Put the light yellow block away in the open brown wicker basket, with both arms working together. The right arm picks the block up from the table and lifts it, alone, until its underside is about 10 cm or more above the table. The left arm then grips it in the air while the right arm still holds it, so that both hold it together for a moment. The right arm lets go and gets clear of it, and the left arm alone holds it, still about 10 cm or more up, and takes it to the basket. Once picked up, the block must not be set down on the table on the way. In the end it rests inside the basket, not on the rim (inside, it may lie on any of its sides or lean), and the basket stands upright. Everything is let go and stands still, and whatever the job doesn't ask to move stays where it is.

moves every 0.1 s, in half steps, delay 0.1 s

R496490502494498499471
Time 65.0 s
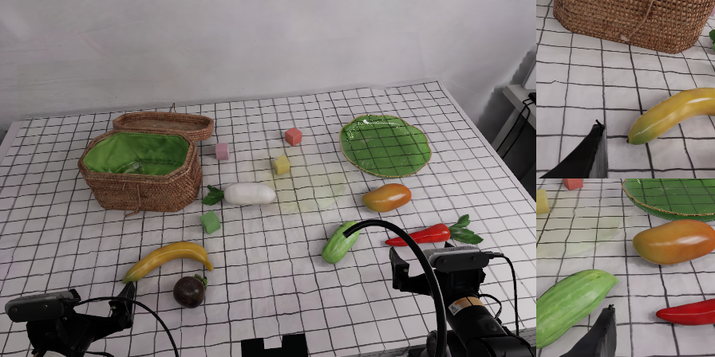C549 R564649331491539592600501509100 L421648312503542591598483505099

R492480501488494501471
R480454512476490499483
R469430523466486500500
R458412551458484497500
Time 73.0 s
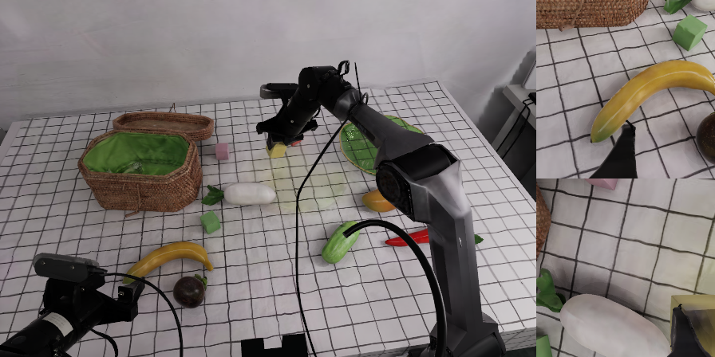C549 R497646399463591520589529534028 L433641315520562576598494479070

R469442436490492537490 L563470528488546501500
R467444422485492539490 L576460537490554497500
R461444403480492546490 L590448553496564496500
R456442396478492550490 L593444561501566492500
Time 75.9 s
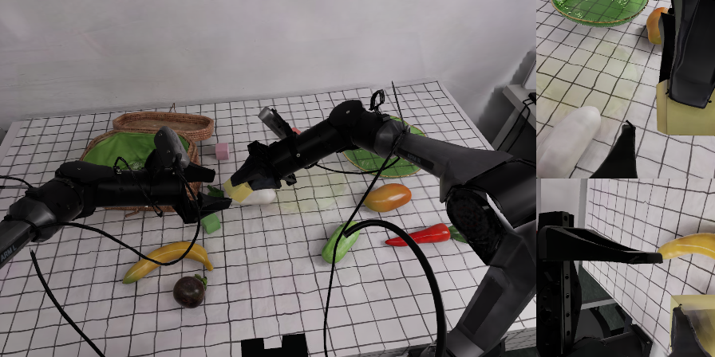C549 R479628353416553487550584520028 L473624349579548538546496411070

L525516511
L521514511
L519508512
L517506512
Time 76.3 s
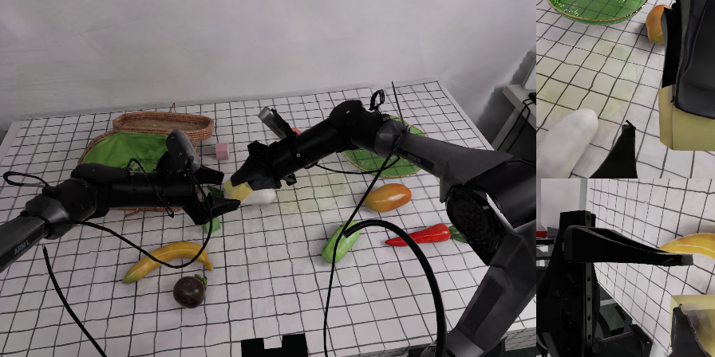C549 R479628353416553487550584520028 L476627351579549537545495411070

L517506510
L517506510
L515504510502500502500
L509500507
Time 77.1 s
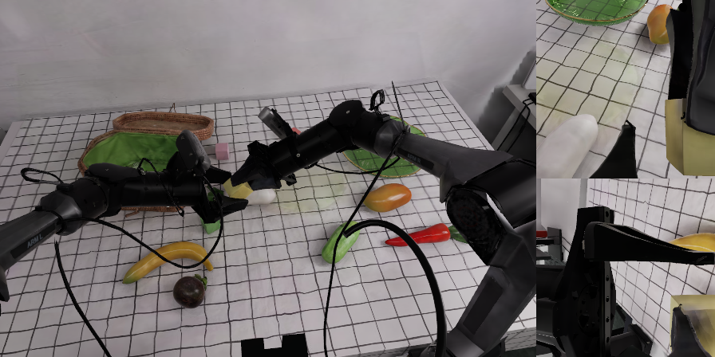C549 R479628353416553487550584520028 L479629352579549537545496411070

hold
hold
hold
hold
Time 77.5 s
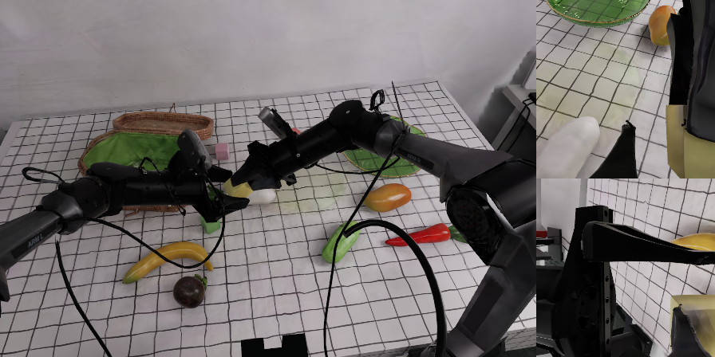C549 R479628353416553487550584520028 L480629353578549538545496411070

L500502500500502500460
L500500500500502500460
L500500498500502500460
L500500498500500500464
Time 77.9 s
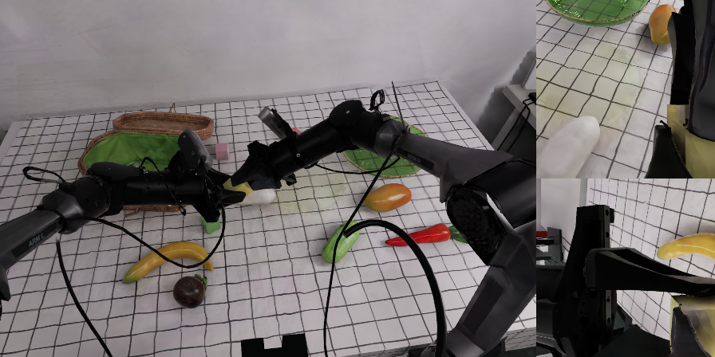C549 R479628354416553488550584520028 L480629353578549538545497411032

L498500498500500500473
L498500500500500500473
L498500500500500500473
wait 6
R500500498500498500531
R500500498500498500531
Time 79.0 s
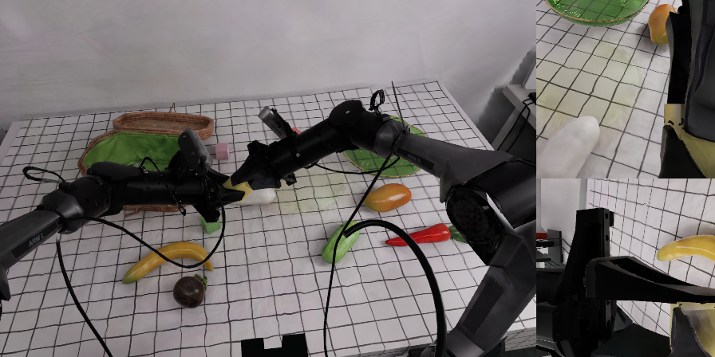C549 R479628354416553488550584520031 L480629353578549538545497411028

R500498498500498500525
R500498498500498500506
hold
hold
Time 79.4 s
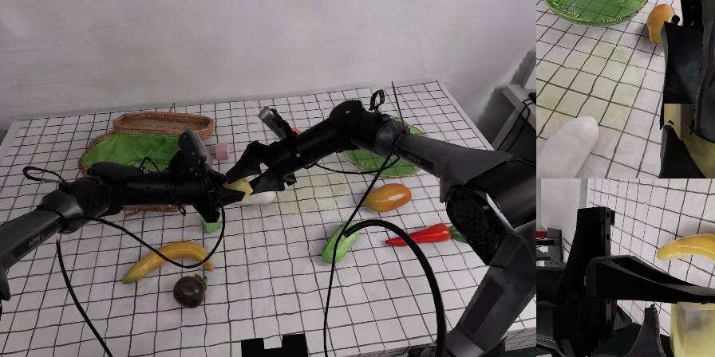C549 R479628353416553488550584520057 L480629353579549537545497411028

hold
R514492504
R528482505
R553468508500508500500
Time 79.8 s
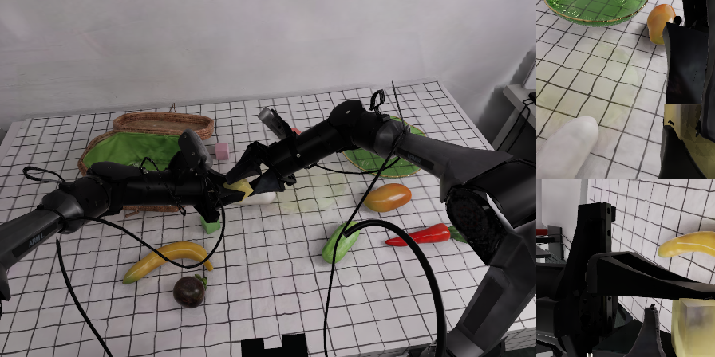C549 R480627353416553486550584520057 L480629353579549537545497411028

R575456515500516500500
R589454517500528500500
R593460513498536500500
R575474509496530500500
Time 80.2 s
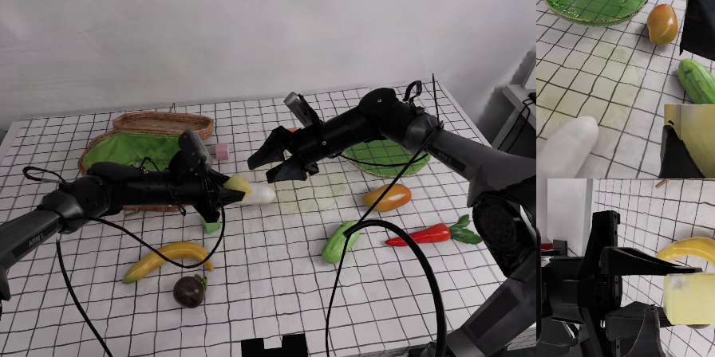C549 R491620355415552495551585517057 L480629353579549537545497411028

R557484509496522500500
R533496508496512498500
R518504502496506498500
R508506499
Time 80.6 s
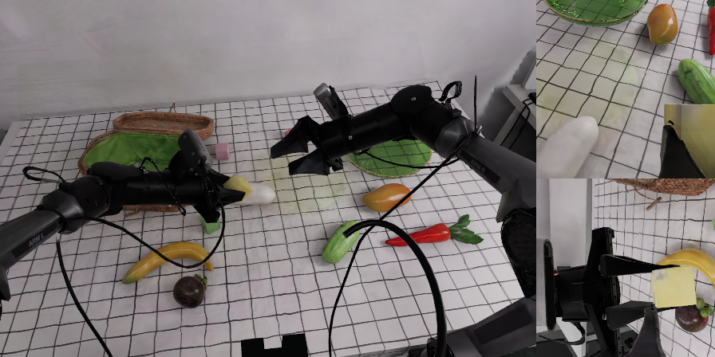C549 R500616357415552504552585511057 L480629353579549537545497411028

R506506499
R504506500
R504506500
R504504500
hold
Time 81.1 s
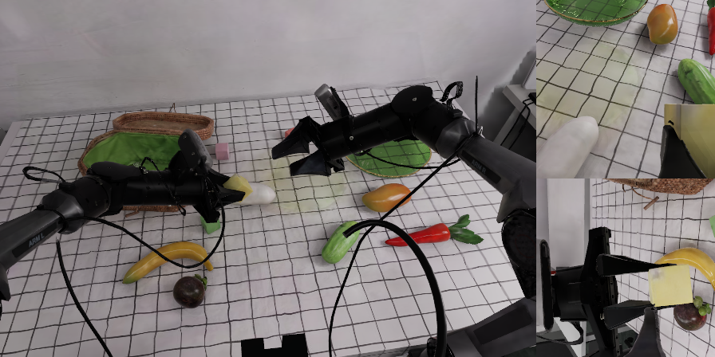C549 R500616357415552504553584510057 L480629353579549537545497411028

hold
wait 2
L489498509500496500490
L478496516500494500490
L456494535494486503490
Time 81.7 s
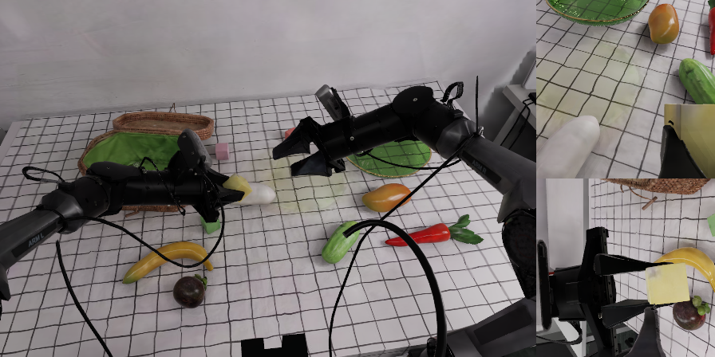C549 R500617357415553505553584509057 L479629353578549538546497411028

L438492547487482505490
L418490565475474511490
L403496575462470516490
L396502576457464521490
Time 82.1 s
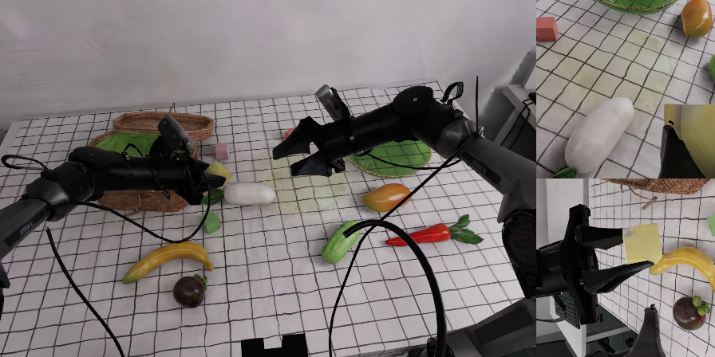C549 R500617357415553505553584509057 L468627361571555543556492417028

L395508574455460525490
L399512571459458527490
L401514569462454528490
L406516565466450528490
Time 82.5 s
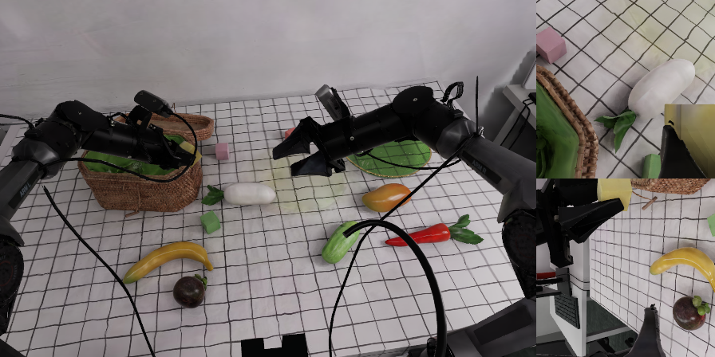C549 R500617357415553505553584509057 L451627374553573542574484434028

L410516564471448527490
L412516562477446527490
L414516560481444526490
L421516555485446524490
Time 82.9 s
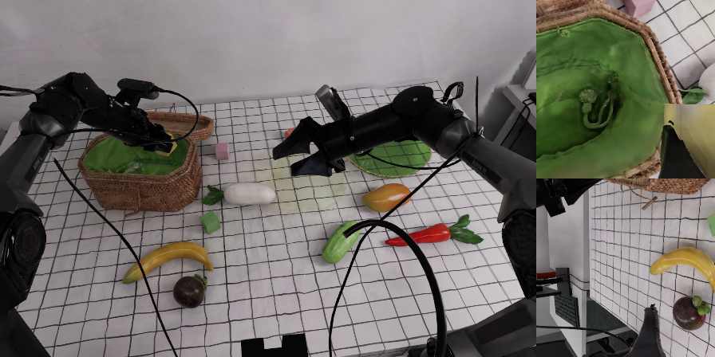C549 R500617357415553505553584509057 L437630383529587540591488460028

L432514550489450521490
L444512544494462515490
L451510543499470512490
L464508534501480508490
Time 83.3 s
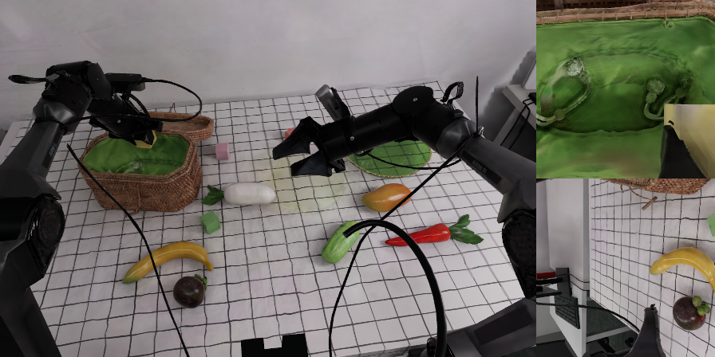C549 R500616357415553505553584509057 L425632391509591540599497485028

L471506527502488504490
L484502516502494502490
L489500511
L495498507
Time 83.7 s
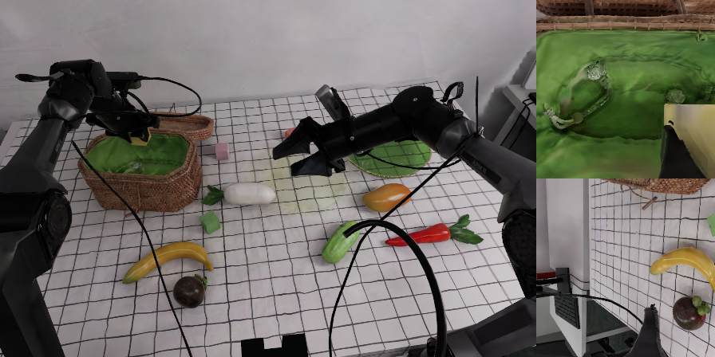C549 R500617357415553505553584509057 L421634394504592540600499491028

L497498508
L497498508
L497498508
L497498506
L498500504
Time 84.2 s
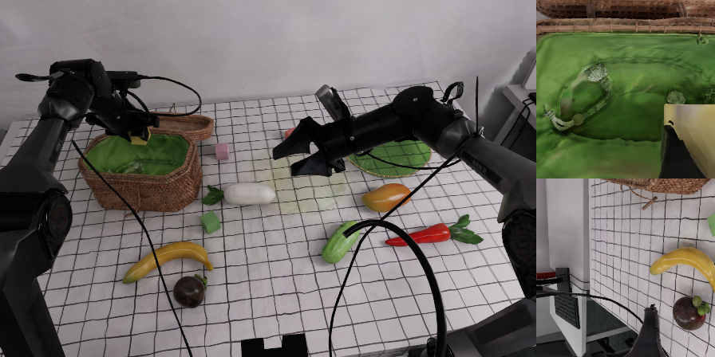C549 R500617357415553505553584509057 L421633394504592540600499492028

hold
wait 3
L495514507
L490530513
L484560520498500500490
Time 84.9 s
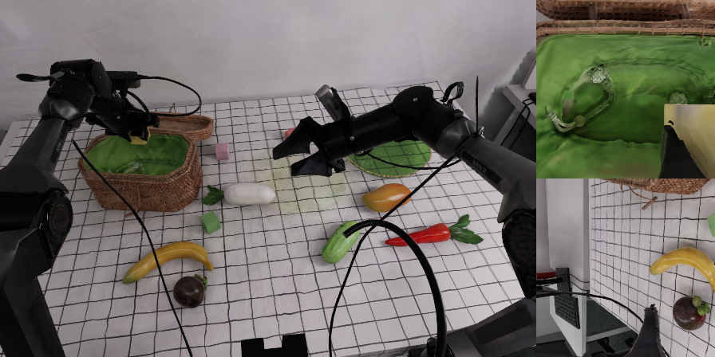C549 R500617357415553505553584509057 L421634395504591541600500492028

L481586524494500501490
L481602522492502501490
L484608520492502501490
L486606516494504501490
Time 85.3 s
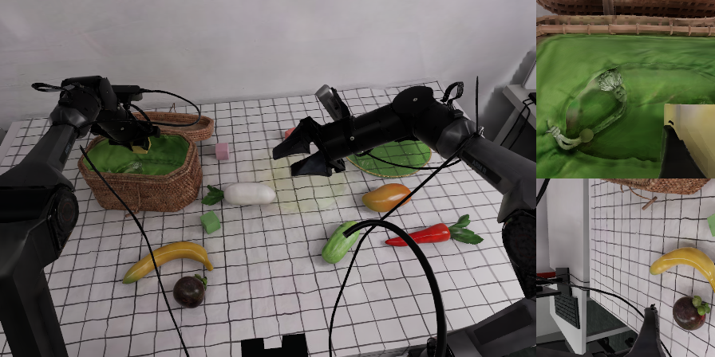C549 R500617357415553505553584509057 L417647399502592538600500493028

L490604515494504499490
L495594511
L497584508496502500490
L500566504
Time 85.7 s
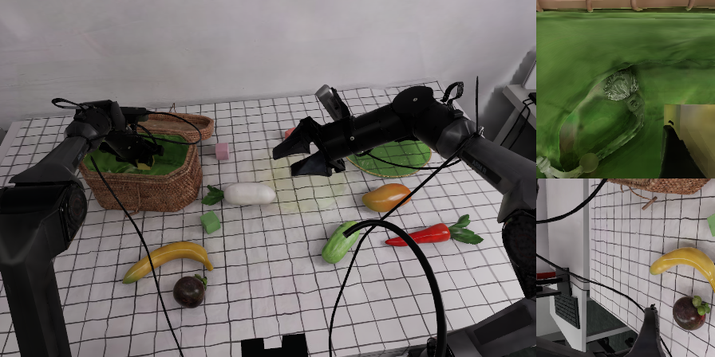C549 R500617357415553505553584509057 L415663401502594535600501492028

L500554502
L502538500
L502528500
L502516498
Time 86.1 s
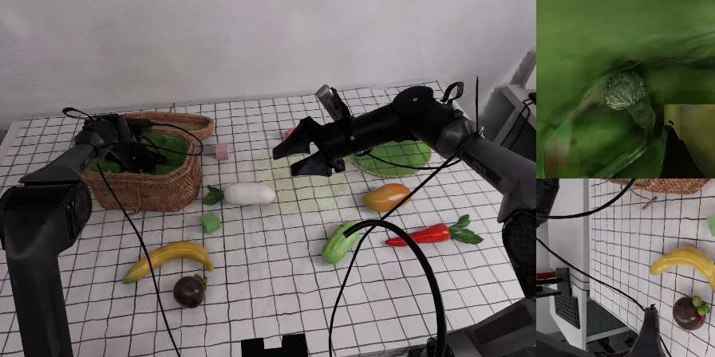C549 R500617357415553505553584509057 L414671402501594534600501492028

L502510496
L502508496
L504506496
L504506496
L504506496
L504506496
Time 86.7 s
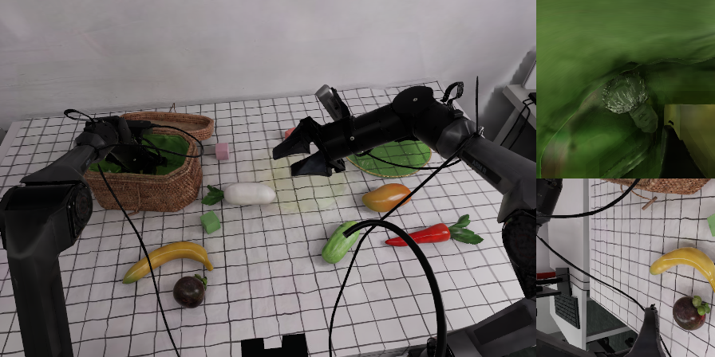C549 R500617357415553505553584509057 L414672402502594535600501492028

L502504496
hold
hold
hold
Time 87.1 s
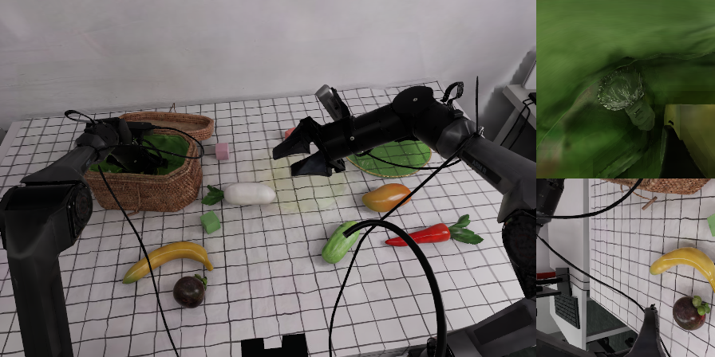C549 R500617357415553505553584509057 L415673401502594534600501491028

hold
L500498500498500500531
L500498500498500500531
L500498500500500500525
L500498500500500500506
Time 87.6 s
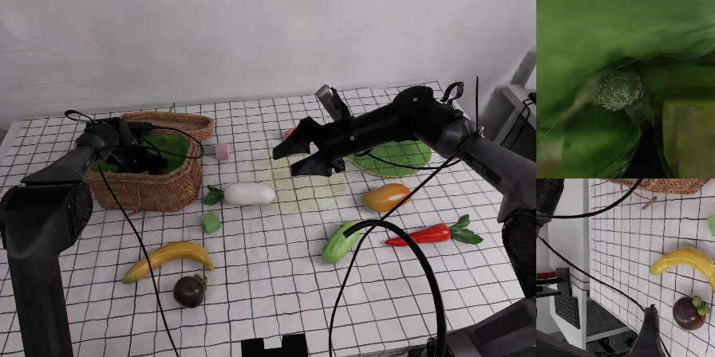C549 R500617357415553505553584509057 L415673401502594534600501491054

hold
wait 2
L498476498
L499454494
L499418488
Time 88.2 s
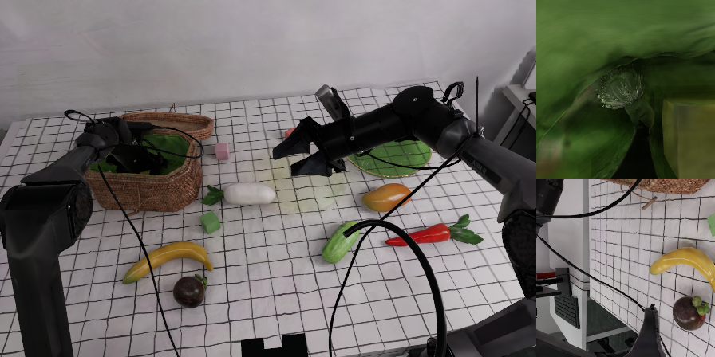C549 R500617357415553505553584509057 L415673401502594533600500491057

L500390486504500498500
L498374484506500499500
L496372483506500499500
L498374482
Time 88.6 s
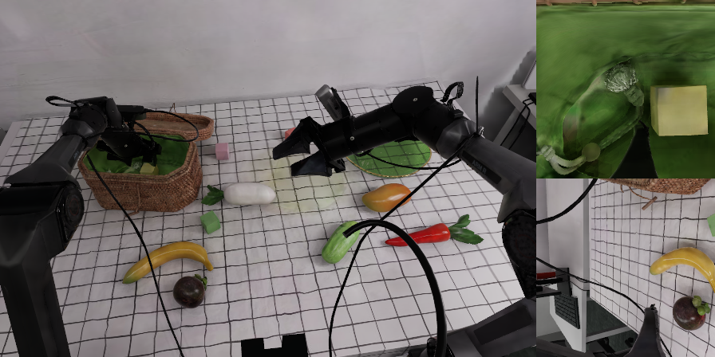C549 R500617357415553505553584509057 L415657399503594534600500491057

L500378480504500498500
L502416484
L501454488
L501484494
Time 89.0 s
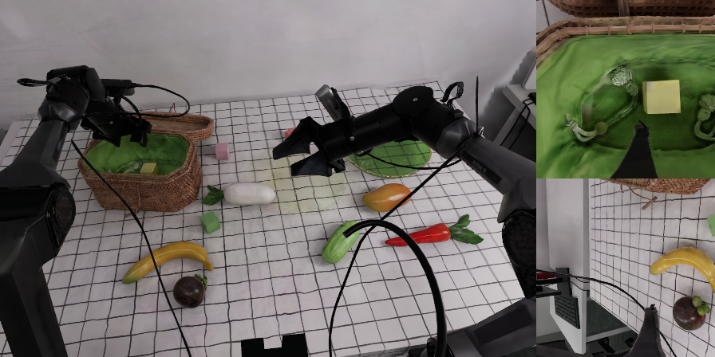C549 R500617357415553505553584509057 L414640398504593536600500490057

L500492498
L500492498
L500492498
L500494500
